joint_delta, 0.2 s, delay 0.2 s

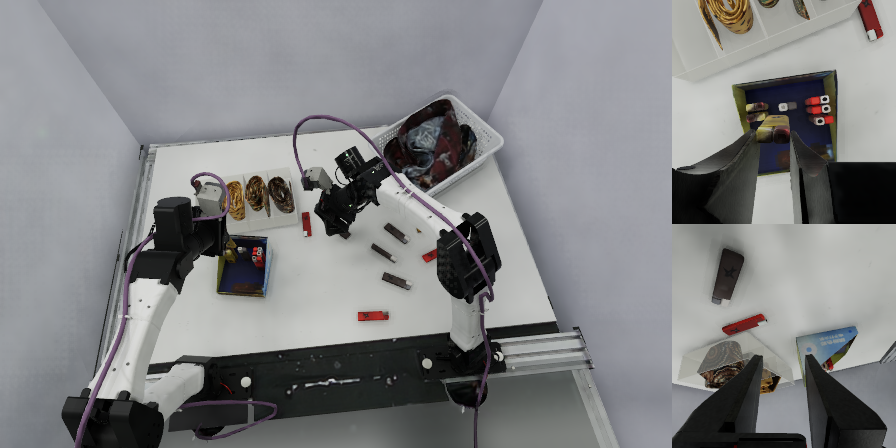R joints 30 111 94 -46 -32 -32, 347 -17 131, 7 64 -76, -95 28 15, 40. L joints -9 63 57 -34 8 5, 304 240 200, 72 -25 -65, -31 -95 2, 23. Camera -128 -1 987, 48 -3 -87, -9 -100 -2

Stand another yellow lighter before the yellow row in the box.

R522616588456772719501 L516513479489440468489
